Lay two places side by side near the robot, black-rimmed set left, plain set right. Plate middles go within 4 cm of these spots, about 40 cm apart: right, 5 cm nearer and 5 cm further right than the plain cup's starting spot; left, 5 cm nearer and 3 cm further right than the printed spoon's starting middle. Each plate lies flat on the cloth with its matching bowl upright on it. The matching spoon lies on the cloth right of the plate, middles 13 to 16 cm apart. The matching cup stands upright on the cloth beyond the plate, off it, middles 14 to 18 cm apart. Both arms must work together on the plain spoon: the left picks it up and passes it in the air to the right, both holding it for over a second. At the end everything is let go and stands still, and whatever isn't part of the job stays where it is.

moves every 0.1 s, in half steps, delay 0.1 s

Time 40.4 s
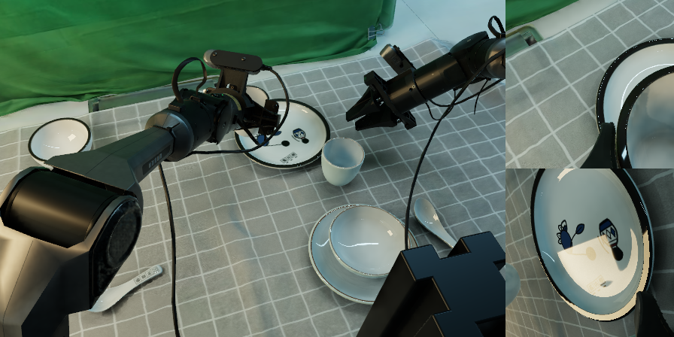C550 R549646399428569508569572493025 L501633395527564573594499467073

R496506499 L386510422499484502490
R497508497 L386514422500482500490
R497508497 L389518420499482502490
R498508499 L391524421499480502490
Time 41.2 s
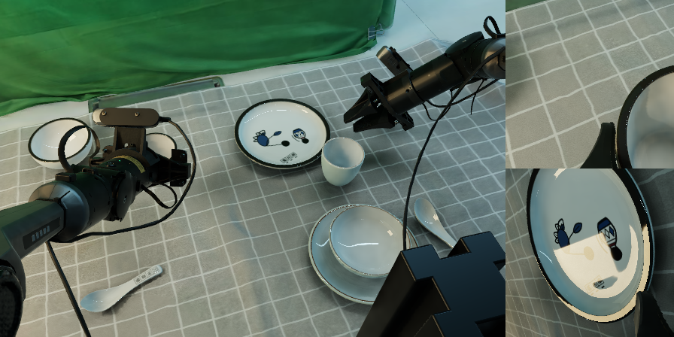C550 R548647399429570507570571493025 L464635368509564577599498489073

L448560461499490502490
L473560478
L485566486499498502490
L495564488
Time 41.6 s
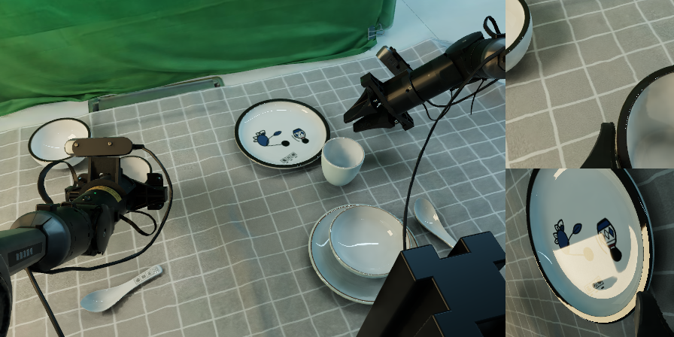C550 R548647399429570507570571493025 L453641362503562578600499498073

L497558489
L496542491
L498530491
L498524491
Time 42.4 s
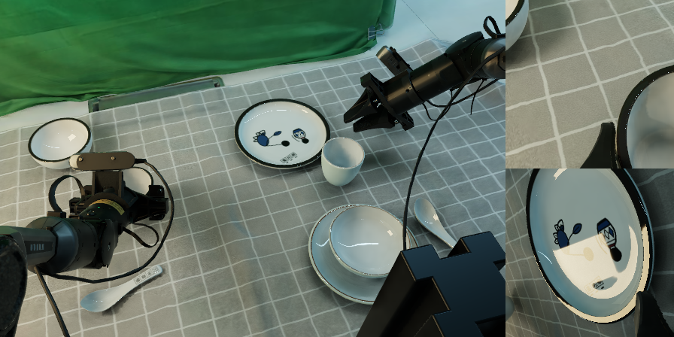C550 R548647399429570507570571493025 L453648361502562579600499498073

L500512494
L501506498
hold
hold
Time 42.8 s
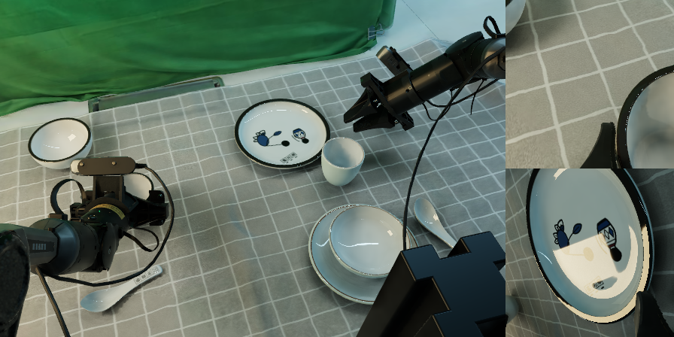C550 R548647399429570507570571493025 L453650360502563577600499498073

hold
hold
R481518503 L500500500500500500525
R462536504 L500500500500500500525
R451548505 L501500498500500500519
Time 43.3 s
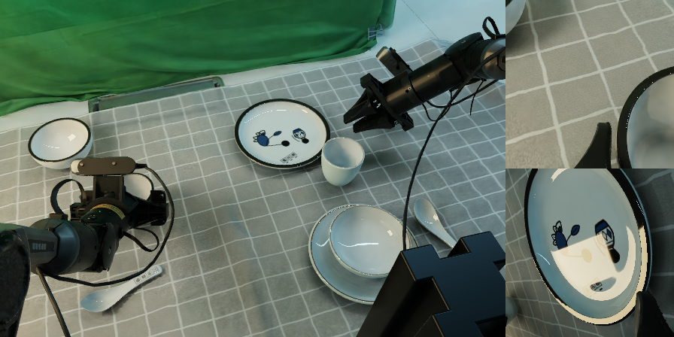C550 R548649400430571507570571493025 L453650360502563577600499498086

R445548506
R453538506 L499482475
R463528507 L498464452
R477512508 L496446422495502505500
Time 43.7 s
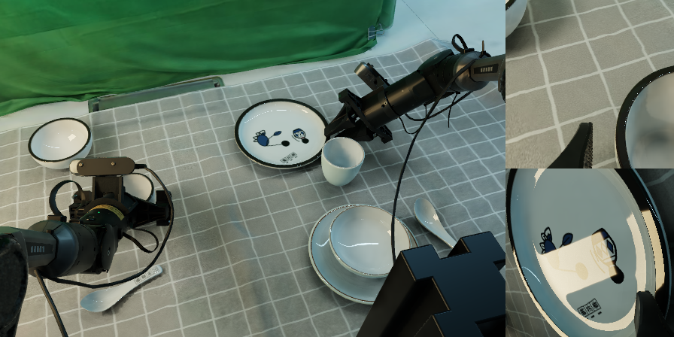C550 R540656399430571506571570492025 L453650360502563578600499498096

R488502507 L492440405492502508500
R492498506 L482460391471518530500
R493498504 L473482385452534547500
R493498504 L468506388432554552464
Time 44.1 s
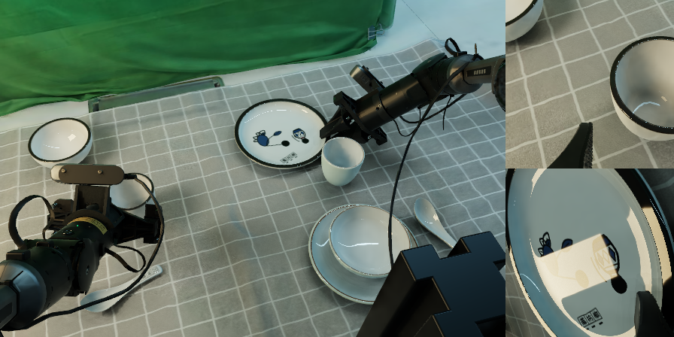C550 R538658400430571507571570492025 L451639344500568573599508492096

R495498503 L470514397422570551464
R495498503501500502474 L478518403421584533479
R496498501501500502474 L480520404421590516500
R498500501500500500489 L487526410434580499500
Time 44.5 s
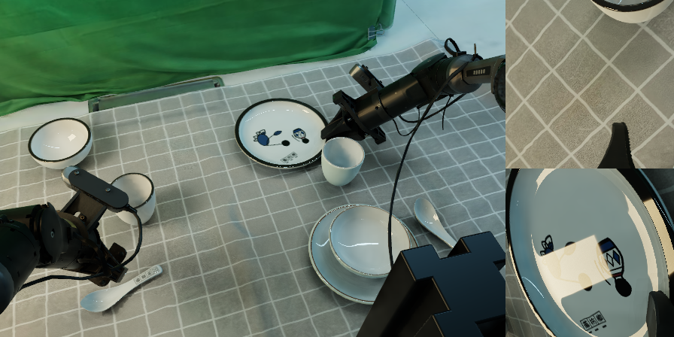C550 R538658401429570507570571493010 L445642328500592539583522448061

R502502499498500499491 L489528416447568490500
R502476499498502501491 L498518446468540487500
R502452499499502504491 L505506474484520491500
R501430496 L506500491493506494500
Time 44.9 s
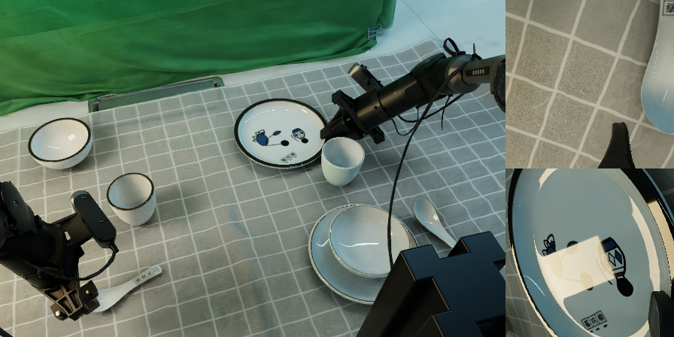C550 R537658401429570507570571493009 L442646316510599512561504421061

R501408498500498506491 L507498498495502495500
R499422498502498507491 L507498498497500495500
R498442499502498507491 L507498498
R501462498 L507498498
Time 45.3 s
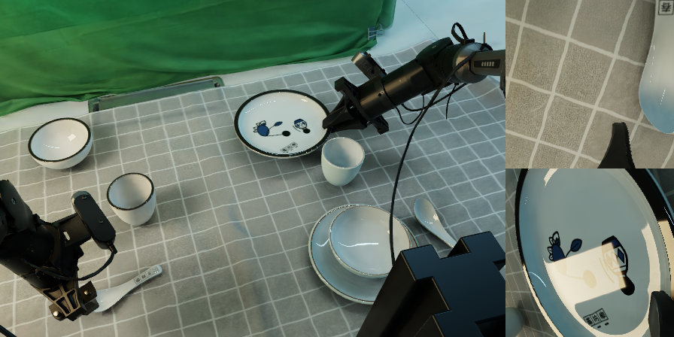C550 R538650401429570507570571492009 L442646316511599511559502419061

R501470498 L504498499
R500470500
R500470500
R500474500
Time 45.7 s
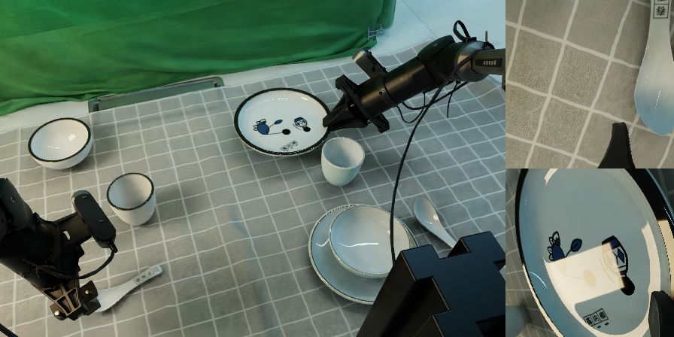C550 R538649400429570507569572492009 L442645316512599510559501419061

R500482500
R500492500
hold
hold
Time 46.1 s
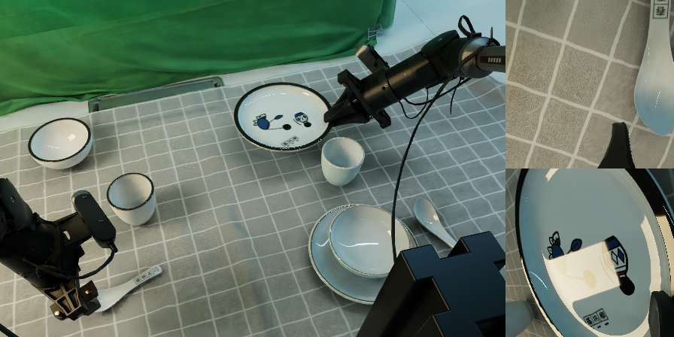C550 R538646400428569507568573493009 L442645316512599510559501419061

hold
L504526501
L508550502
L510568503
L512570503
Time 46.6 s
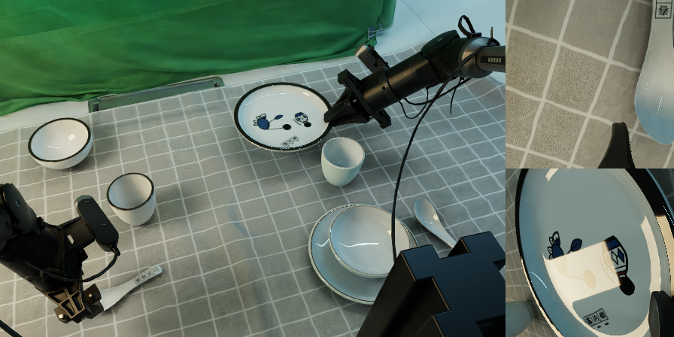C550 R538646400428569507568573493009 L443648316513599509559499420061

L510558503
L508548502
L506530500
L505516497
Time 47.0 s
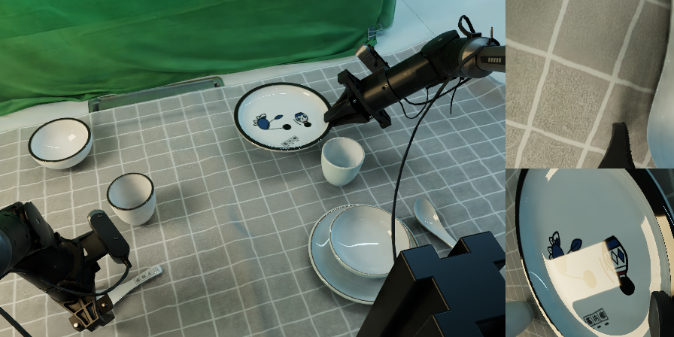C550 R538646400428569507568573493009 L444658317513599509560499420061

L503508497
L503506495
L503506495
L502506494
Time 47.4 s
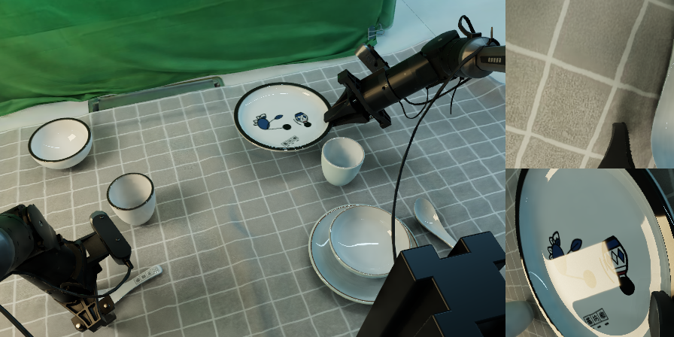C550 R538646400428569507568573493009 L444659317513599509560500420061

L501504496498500499460
L501502498498500499460
L501502498500500500460
L501500498500500500465
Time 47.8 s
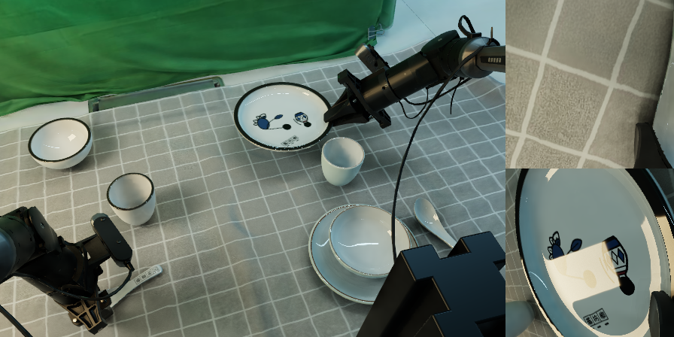C550 R538646400428569507568573493009 L445660317513599509559500419036

L501476498500500500465
L501450498500500500465
L499428502
L497416505
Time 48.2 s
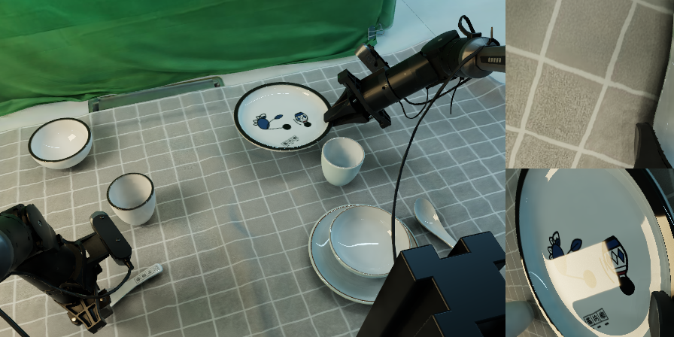C550 R538646400428569507568573493009 L445657316514599509559499420036

L495438505
L496464501
L494482500
L493486504
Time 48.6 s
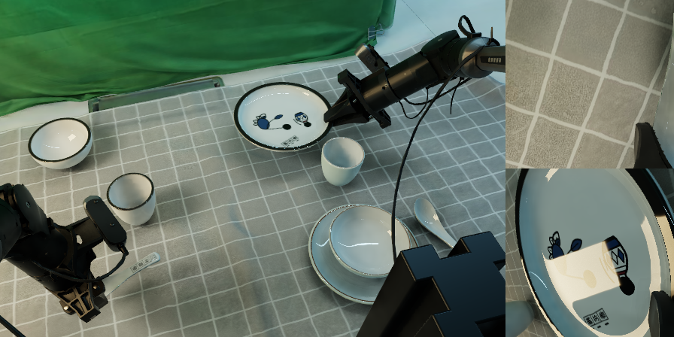C550 R538646400428569507568573493009 L445649316514599508559498419036

L493486504
L493486504
L495488505
L495494503
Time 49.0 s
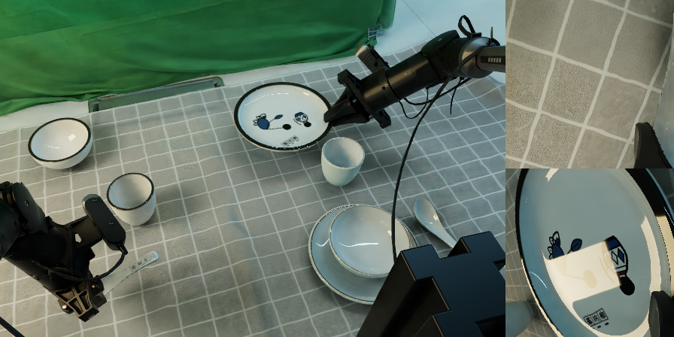C550 R538646400428569507568573493009 L445648316513599509559499419036

L498496501
hold
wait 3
L527494499496490499490
L554488500494480498490
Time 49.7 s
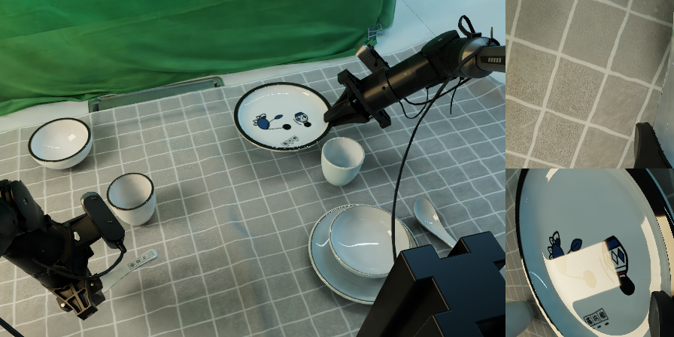C550 R538646400428569507568573493009 L445647317513599509560500420036

L585486498490462497490
L602486496488448499490
L604490497489436501490
L598492497490430506490
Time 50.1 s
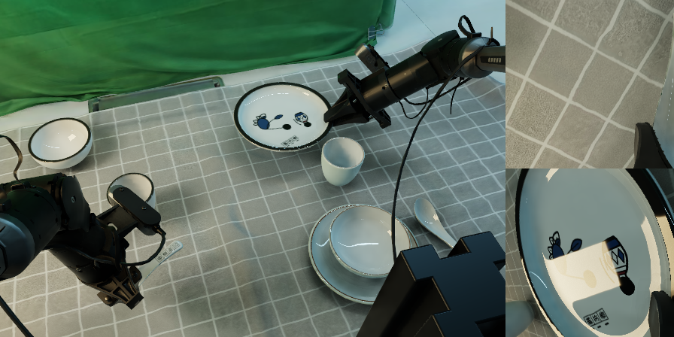C550 R538646400428569507568573493009 L459645317512599507575496434036

L594498498494428507490
L592502498495428509490
L594510498498426508490
L596514499502426507490
